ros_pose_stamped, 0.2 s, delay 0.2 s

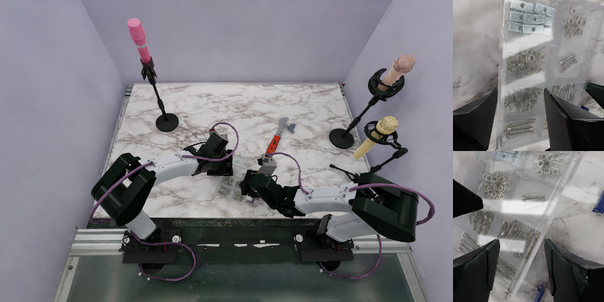R 205 -46 31, 73 35 -58, 13 -91 -38, 49. L 253 41 34, 37 -40 -84, -20 -92 35, 52. Camera -118 45 840, 50 -1 -86, -1 -100 1
right_pose: {position: {x: 0.2045, y: -0.0456, z: 0.0313}, orientation: {x: -0.890, y: 0.019, z: -0.407, w: 0.205}}
right_gripper: {position: 0.0491}
left_pose: {position: {x: 0.2533, y: 0.0407, z: 0.0339}, orientation: {x: 0.957, y: -0.061, z: 0.204, w: 0.197}}
left_gripper: {position: 0.0523}

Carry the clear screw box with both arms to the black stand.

right_pose: {position: {x: 0.2055, y: -0.0368, z: 0.0438}, orientation: {x: -0.882, y: 0.021, z: -0.414, w: 0.224}}
right_gripper: {position: 0.0487}
left_pose: {position: {x: 0.2561, y: 0.0330, z: 0.0427}, orientation: {x: 0.953, y: -0.059, z: 0.209, w: 0.210}}
left_gripper: {position: 0.0521}
